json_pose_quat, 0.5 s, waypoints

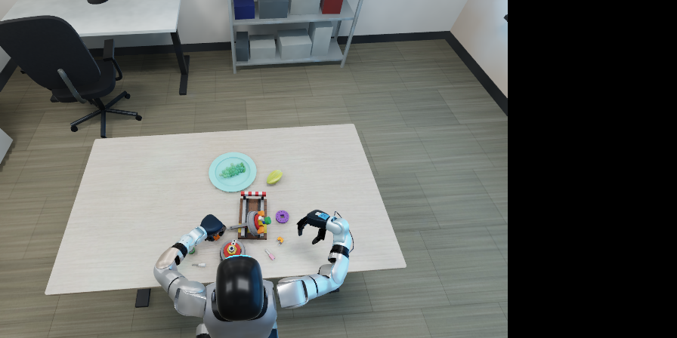R 228 -259 149, -63 53 -57, 65 76 -1, 46, tips -56 54 113, -54 109 120, -62 49 36. L 311 114 26, -2 2 -100, 51 -86 -2, 24, tips 2 66 123, 2 99 130, 42 42 54. Camera -154 -32 1215, 56 -3 -83, -7 -100 -1
{"right": {"position": [0.228, -0.259, 0.149], "rotation": [0.437, -0.309, -0.830, -0.157], "gripper": 0.046, "thumb": [-0.056, 0.054, 0.113], "index": [-0.054, 0.109, 0.120], "middle": [-0.062, 0.049, 0.036]}, "left": {"position": [0.311, 0.114, 0.026], "rotation": [0.010, -0.964, -0.264, 0.006], "gripper": 0.024, "thumb": [0.002, 0.066, 0.123], "index": [0.002, 0.099, 0.130], "middle": [0.042, 0.042, 0.054]}}

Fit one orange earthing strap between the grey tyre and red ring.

{"right": {"gripper": 0.049}, "left": {"position": [0.292, 0.050, 0.118], "rotation": [-0.158, -0.903, -0.312, 0.249], "gripper": 0.010}}
